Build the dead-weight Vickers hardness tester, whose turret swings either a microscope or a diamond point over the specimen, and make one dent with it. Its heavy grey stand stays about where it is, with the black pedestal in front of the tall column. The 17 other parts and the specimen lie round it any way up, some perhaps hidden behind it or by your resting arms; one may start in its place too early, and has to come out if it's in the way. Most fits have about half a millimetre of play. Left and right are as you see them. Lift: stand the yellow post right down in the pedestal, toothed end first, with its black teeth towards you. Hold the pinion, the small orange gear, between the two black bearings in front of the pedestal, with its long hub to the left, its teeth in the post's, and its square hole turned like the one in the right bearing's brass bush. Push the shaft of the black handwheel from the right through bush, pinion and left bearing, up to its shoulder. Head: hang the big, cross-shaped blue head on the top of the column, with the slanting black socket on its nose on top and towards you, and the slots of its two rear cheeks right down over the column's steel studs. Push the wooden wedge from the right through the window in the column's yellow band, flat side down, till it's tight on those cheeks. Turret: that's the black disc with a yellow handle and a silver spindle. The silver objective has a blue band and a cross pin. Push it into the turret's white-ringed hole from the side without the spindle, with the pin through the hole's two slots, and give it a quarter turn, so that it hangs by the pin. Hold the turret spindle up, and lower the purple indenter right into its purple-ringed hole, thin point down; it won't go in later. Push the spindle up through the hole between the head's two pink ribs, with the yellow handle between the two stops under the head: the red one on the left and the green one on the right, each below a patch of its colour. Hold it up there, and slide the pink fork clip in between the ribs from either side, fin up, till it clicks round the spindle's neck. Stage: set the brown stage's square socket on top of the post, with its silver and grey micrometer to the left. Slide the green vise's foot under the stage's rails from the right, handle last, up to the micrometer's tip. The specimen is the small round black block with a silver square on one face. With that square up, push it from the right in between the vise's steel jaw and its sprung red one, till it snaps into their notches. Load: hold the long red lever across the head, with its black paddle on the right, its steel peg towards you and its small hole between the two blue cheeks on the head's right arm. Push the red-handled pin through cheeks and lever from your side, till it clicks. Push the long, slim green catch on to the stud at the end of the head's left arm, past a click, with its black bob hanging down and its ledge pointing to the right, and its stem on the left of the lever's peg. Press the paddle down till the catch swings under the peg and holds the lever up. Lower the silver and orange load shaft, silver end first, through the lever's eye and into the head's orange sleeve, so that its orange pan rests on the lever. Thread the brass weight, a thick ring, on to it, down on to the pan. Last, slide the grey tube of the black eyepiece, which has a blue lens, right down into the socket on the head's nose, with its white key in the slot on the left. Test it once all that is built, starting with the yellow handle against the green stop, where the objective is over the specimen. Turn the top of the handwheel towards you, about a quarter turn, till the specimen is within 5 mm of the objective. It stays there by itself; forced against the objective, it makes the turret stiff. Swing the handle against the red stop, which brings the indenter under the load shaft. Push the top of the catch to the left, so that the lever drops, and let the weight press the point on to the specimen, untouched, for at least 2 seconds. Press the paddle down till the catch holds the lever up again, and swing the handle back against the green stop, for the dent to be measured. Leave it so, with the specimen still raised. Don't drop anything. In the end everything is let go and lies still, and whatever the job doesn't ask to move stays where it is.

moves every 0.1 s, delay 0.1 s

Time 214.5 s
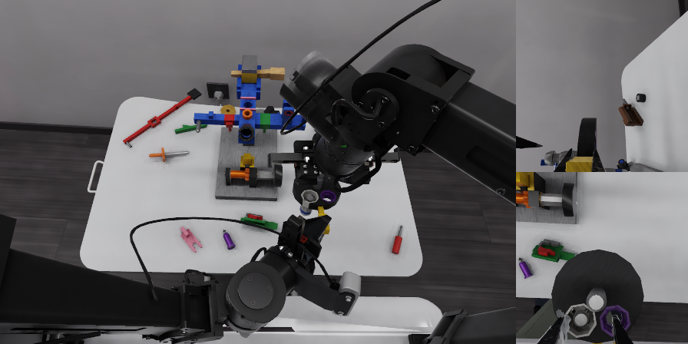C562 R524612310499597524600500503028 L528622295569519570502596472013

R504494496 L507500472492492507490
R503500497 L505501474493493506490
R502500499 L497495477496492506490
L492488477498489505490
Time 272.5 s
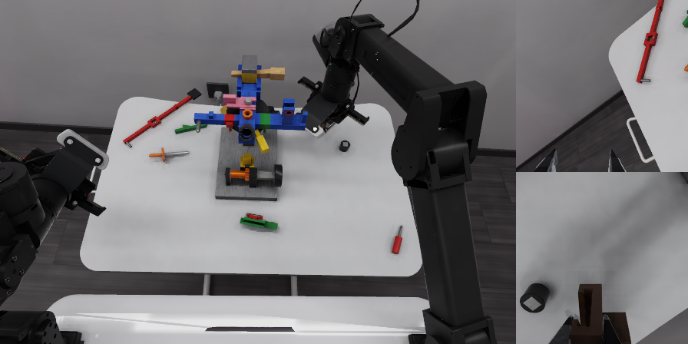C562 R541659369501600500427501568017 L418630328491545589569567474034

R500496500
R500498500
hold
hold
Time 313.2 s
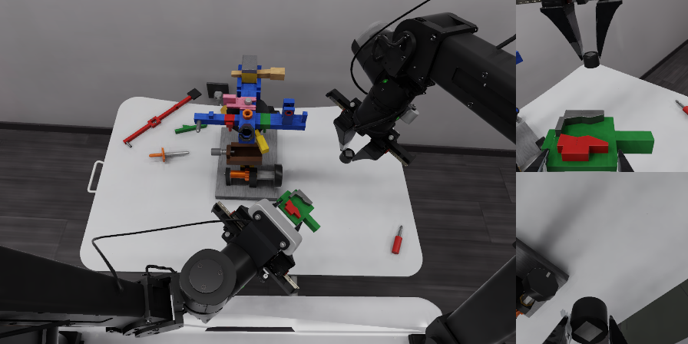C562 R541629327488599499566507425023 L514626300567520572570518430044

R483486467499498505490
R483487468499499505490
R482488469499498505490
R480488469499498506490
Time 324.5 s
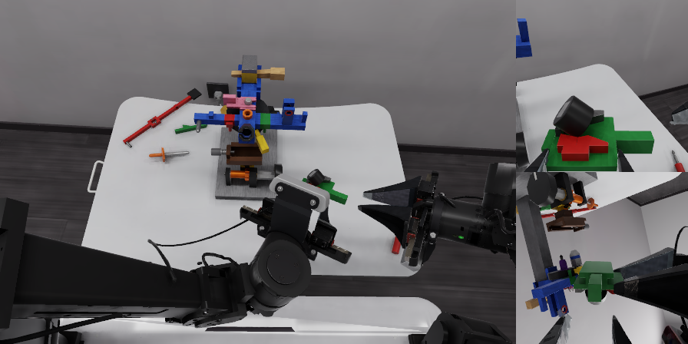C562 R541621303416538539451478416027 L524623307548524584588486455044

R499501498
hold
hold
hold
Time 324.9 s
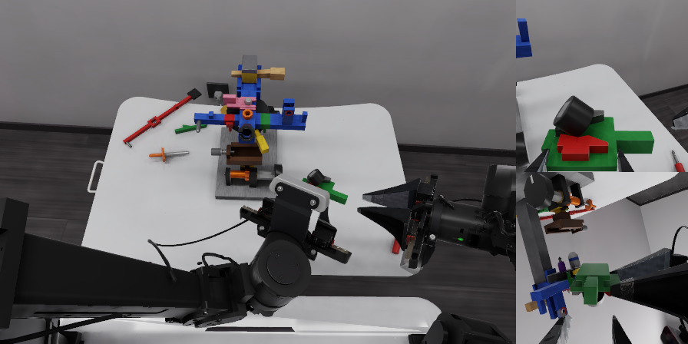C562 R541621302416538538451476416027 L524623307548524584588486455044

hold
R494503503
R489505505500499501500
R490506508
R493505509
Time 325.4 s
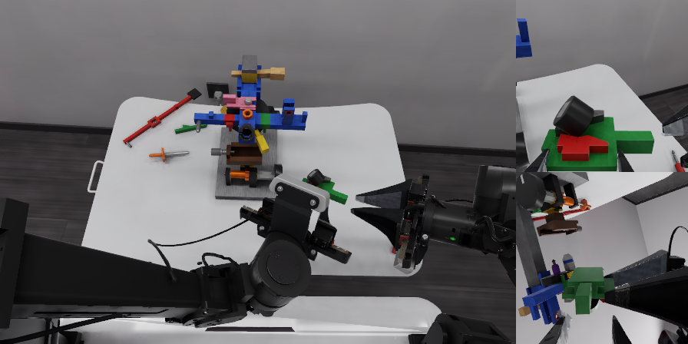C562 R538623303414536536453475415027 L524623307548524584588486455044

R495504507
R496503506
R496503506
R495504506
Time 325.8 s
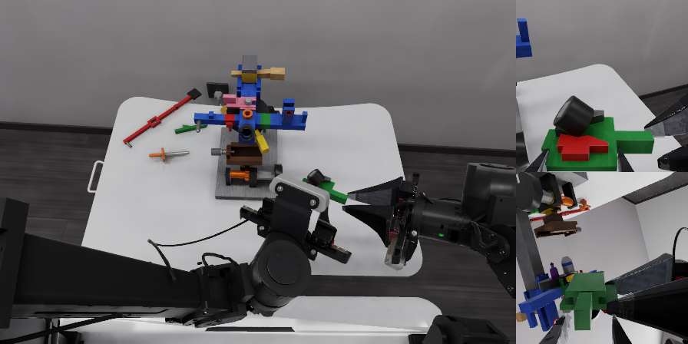C562 R535624304414536536453474415027 L524623307548524584588486455044

R496504506
R498503506
R499502505
R500502504
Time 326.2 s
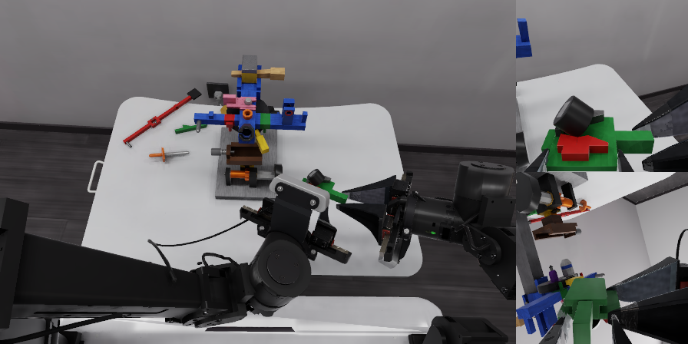C562 R534625305414537536453474415027 L524623307548524584588486455044

R501501503
R501501503
R501501502
R502501502
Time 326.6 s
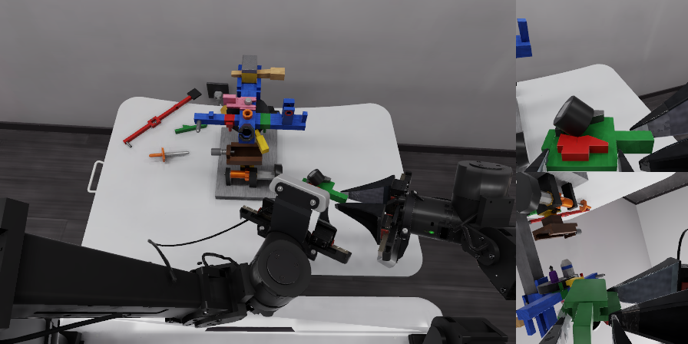C562 R533625305414537537453474416027 L524623307548524585588486455044

R501501502500501499473
R501500501500500499473
R500500501500500500486
R500500500500500500491
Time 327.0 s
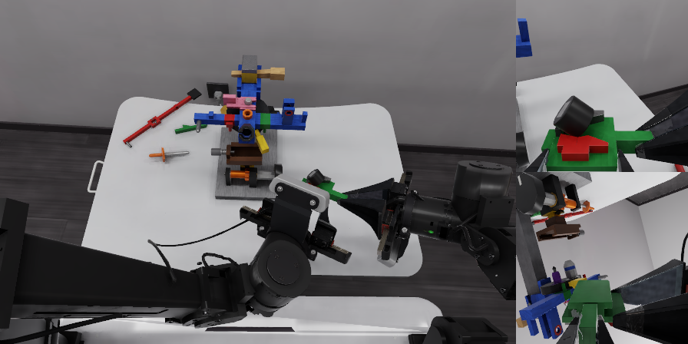C562 R534625305415538537452475416010 L524623307548524585588486455044

R500499500500500500491
R500499500500500500491
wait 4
L501500500500501500522
L501500500500501500522
L501500500500500500519
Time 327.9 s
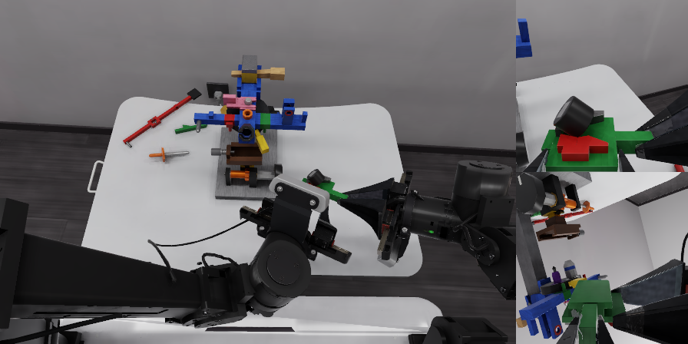C562 R534625305415538537452475416010 L524622307548524585588485455061

hold
hold
L500502500
L500502500
L497501495
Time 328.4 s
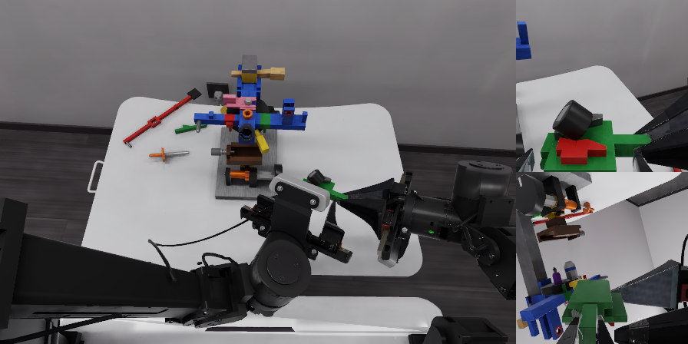C562 R534625305415538537452475416010 L524622307548524584588485455064

L494499491
L488496483
L485493478
L485494479
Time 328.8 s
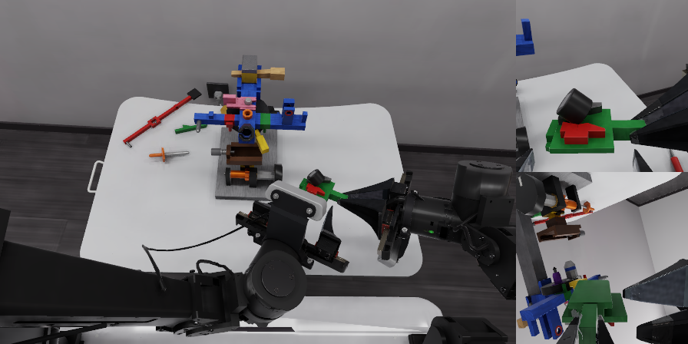C562 R534625305415538537452475416010 L522621303548524584588486454064

L487496483
L488497492498506502500
L489496498497514504500
L494495501497519505495
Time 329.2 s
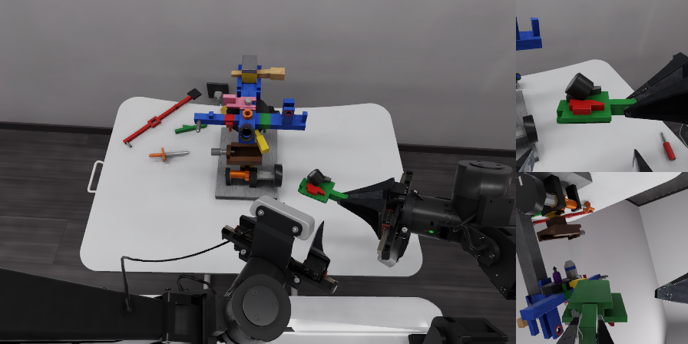C562 R534625305415538537452475416010 L516618298554526580584485448064

L499497500498522506495
L501498499499523507493
L502498498500523507500
L502497496501522507495
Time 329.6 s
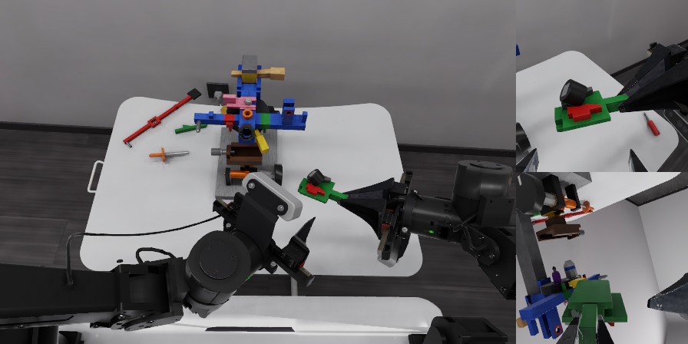C562 R534625305415538537452475416010 L516616299571532563569488429057

L501497495502522508500
R498498497502498500491 L501496495503522508495
R497496493505497500491 L502495495503522507500
R496494491506496501491 L501495494503523506494
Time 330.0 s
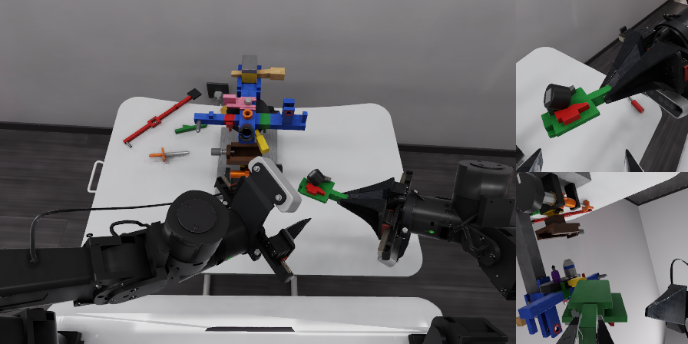C562 R534624305415537537453476415010 L516615299580537547553494415052

R496496490506496501491 L500495494503523506500
R496496490506496500491 L498494494503523506494
R496496490506496500491 L497494494503523506500
R495496490506496500491 L496494495503523506500
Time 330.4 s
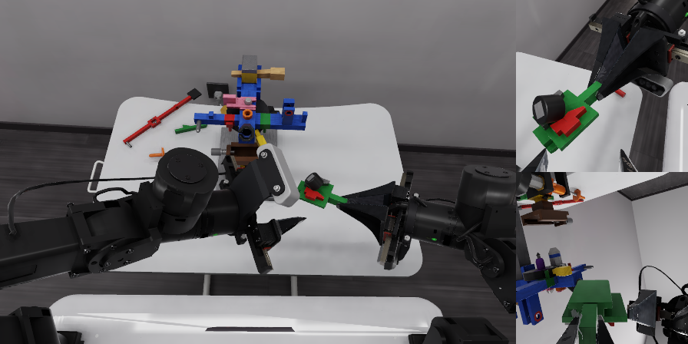C562 R532621302413532536457483411010 L515613298587542526529499404045

R495498489505496500490 L496495496502523505500
R496497490506496500490 L494495497501523504500
R496497490506496500490 L492495497500524503500
R496498491505497500490 L492493498500522501500
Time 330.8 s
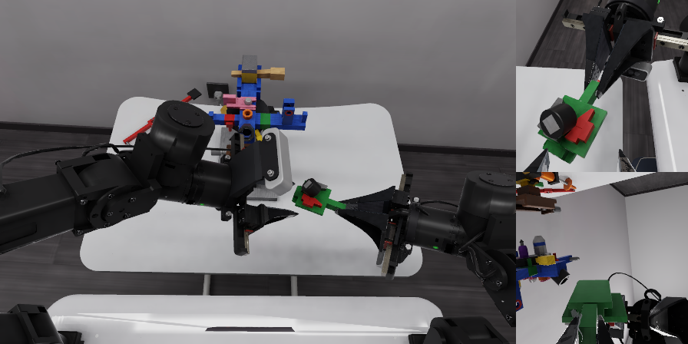C562 R530618298410528534462491408010 L513609299588547501500502400044

R497499492504498500490 L492495497499519500500
R498499494503498499490 L494495497498516499500
R499500496 L496496497498512499500
R499500496502499499490 L497496498498511498500
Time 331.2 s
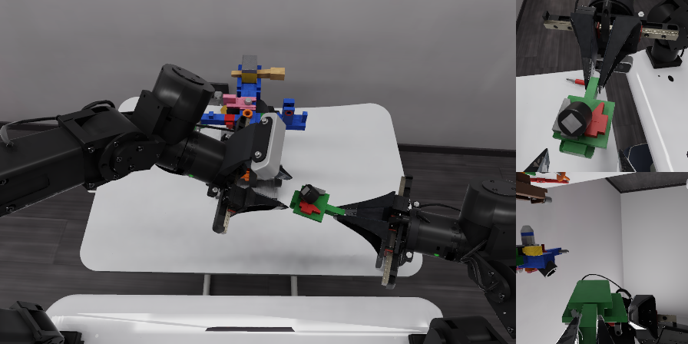C562 R529617296409527533465495407010 L511607300587547485483500402044

R498498496503498500490 L498496500497511496500
R498498496504498500490 L499496502496511496500
R498499496503498500490 L499496501496511496500
R499501497 L499497498497507497500
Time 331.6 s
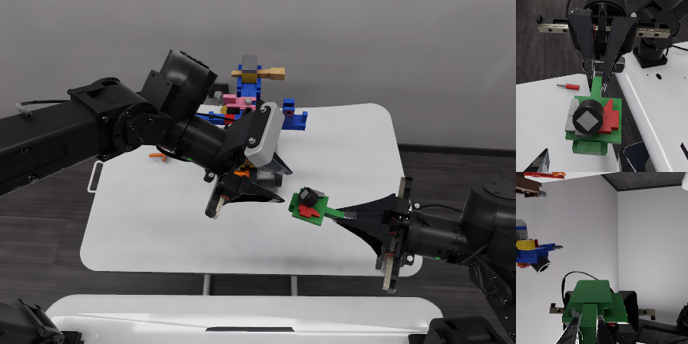C562 R528616294409525532467498406010 L511606303586544474472499404044

R500502499 L499498495498504498500
R500503500 L500497495499503498500
R500503500 L500498496498502498500
R500503500 L500497496498502498500
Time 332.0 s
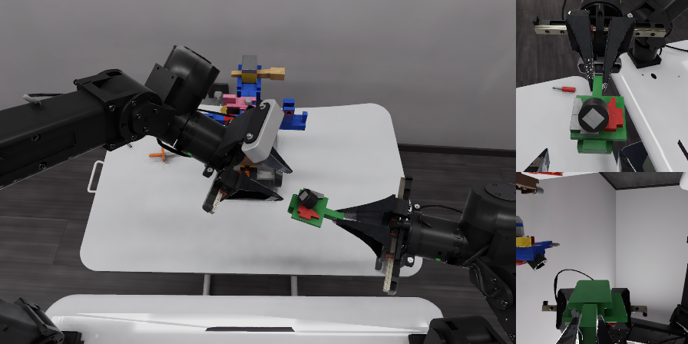C562 R528616294408525531467499405010 L510606303586543472470498405044

R501503500 L500497496
R501502501 L500499497
hold
hold
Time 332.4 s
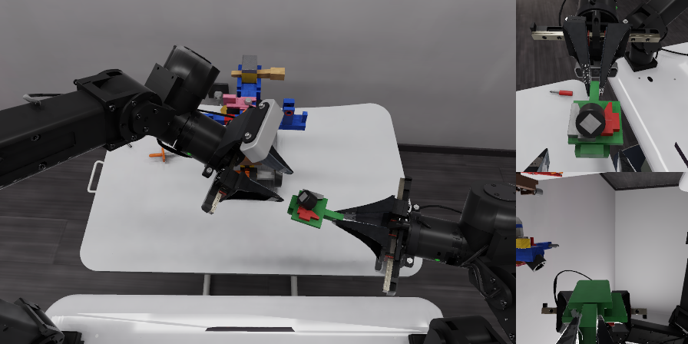C562 R528616294408525531468499405010 L510606302586542471469498405044

hold
hold
L510503496501501501500
L517506493502501502500
L516506495502501502500
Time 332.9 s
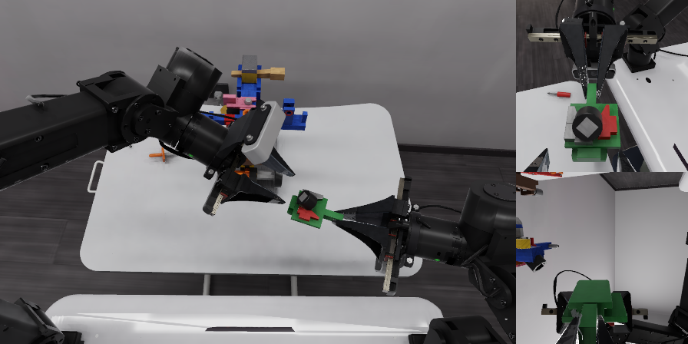C562 R528616294408525531468499405010 L513607299585542468466498406044

L512506499
L512506500
L510505500
L506504501
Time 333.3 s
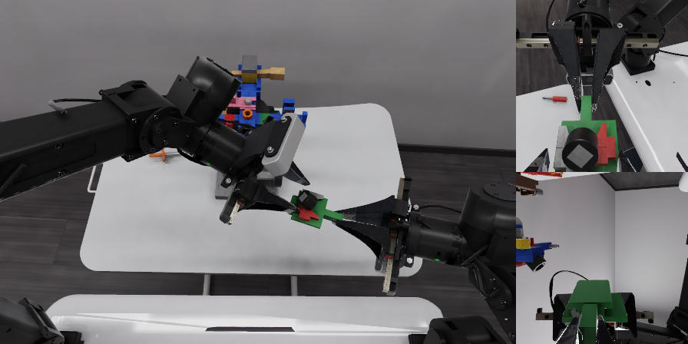C562 R528616294408525531468499405010 L517608298585542468465498406044

L502503503501498501494
L501502503502498501494
L501502503
L501502502
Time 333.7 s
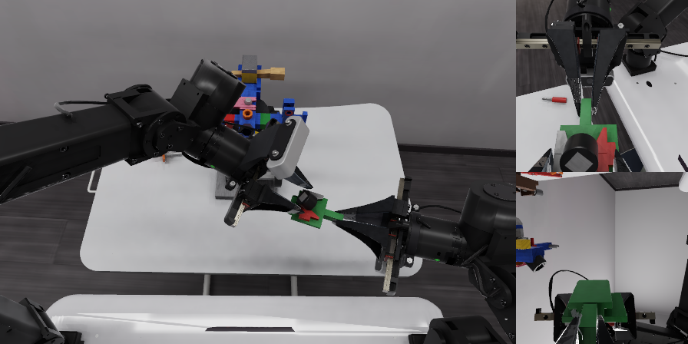C562 R528616294408525531468499405010 L518609298585543469466498406039

L501501502
hold
L500500501500500500461
L500499501500500500461
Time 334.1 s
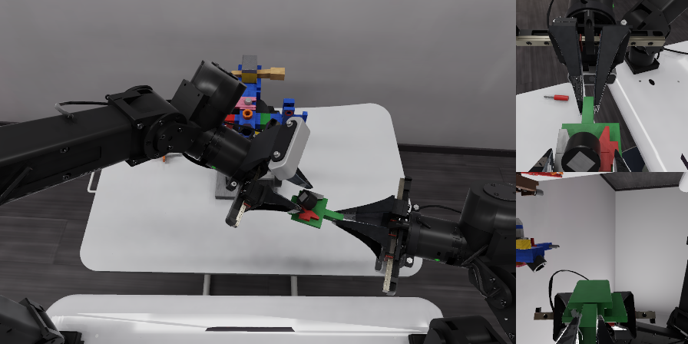C562 R528616294408525531468499405010 L518609298585544470467499406032

L500499501500500500475
L500499500500500500478
L500500500500500500478
L500500500500500500478
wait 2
L499495500
L499490500
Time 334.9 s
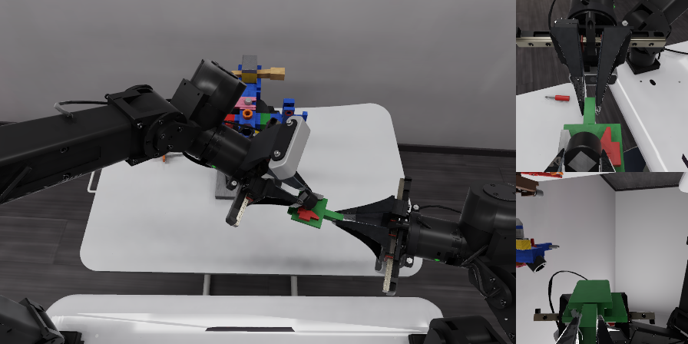C562 R528616294408525531468499405010 L518609299585544470467499406023

L498487500
L498486500
L498491500
L499496500
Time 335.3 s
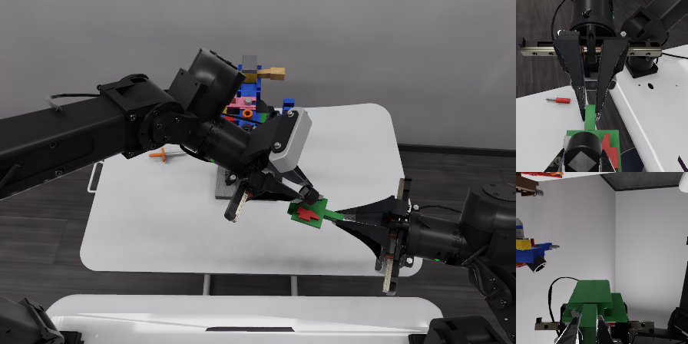C562 R528616294408525531468499405010 L518604299585544470467499406023

hold
hold
hold
R500503502500500498490 L501501502502500506490
R499505504499500497490 L502505504505500512490
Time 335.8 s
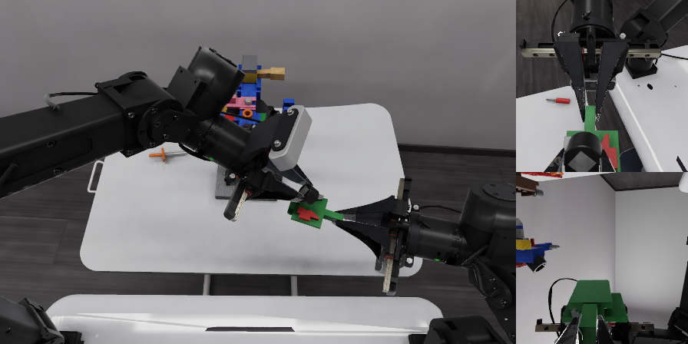C562 R528617294409526531467499405010 L518603299584545470468499405023

R499507505499500496490 L503510504506499517490
R499506505499500495490 L502515502506499519490
R500506506499500495490 L502515503506499518490
R500507506499500495490 L502515503506500518490
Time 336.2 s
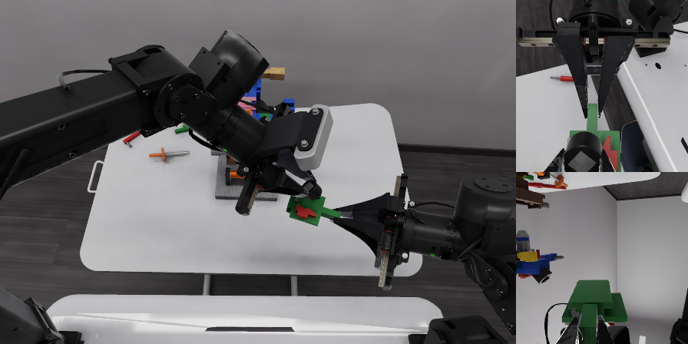C562 R528619296410531531467499406010 L520606301573563475468500405023

R499507505499499496490 L502517503506500519490
R499507505499499496490 L502517503507499519490
R499505504500499496490 L501518503506499518490
R499505504500500496490 L501516503505499515490
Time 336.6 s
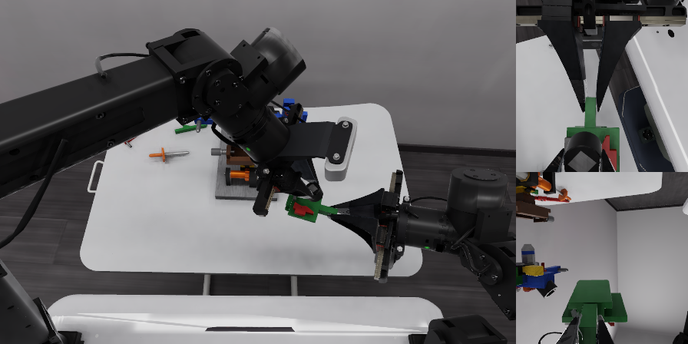C562 R528622298412536530467498406010 L521610302560578481468501405023

R499504503500500497490 L500514502504499513490
R500503503499500497490 L500511502503499511490
R500502503 L501510502503499510490
R499502502500499498490 L501511501503499510490
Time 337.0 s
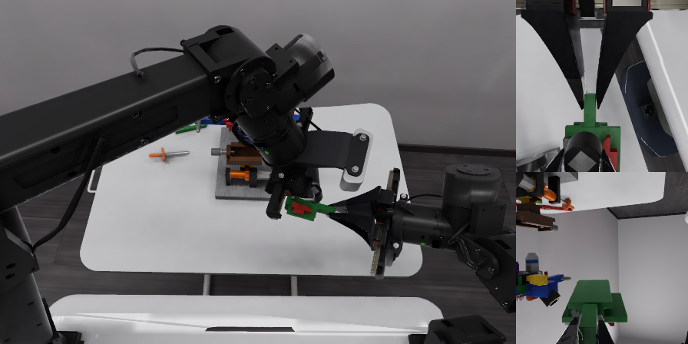C562 R528624300413540530466499406010 L522614303548586485468502405023

R499503502500499498490 L500511501503499510490
L499509500502499507490
L498506500501500504490
L499503500
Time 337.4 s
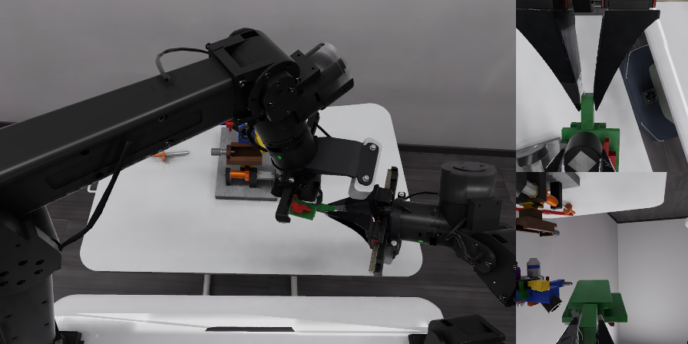C562 R528625300414542530467499406010 L523616303540591488468502405023

L499503501
L499503500
L499503500
L499502500
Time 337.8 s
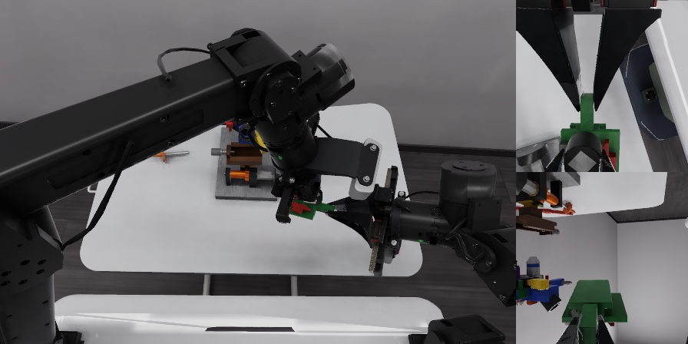C562 R528625300414542530467499406010 L523616303540591489468502405023

hold
hold
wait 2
L501502500498500501490
L501504501497501502490
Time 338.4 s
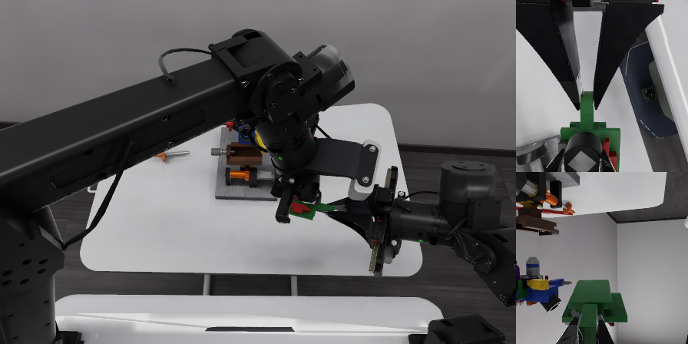C562 R528625300414542530467499406010 L523617303539591488468501405023

L501507500497501501490
L501506498
L502505498
L503503499
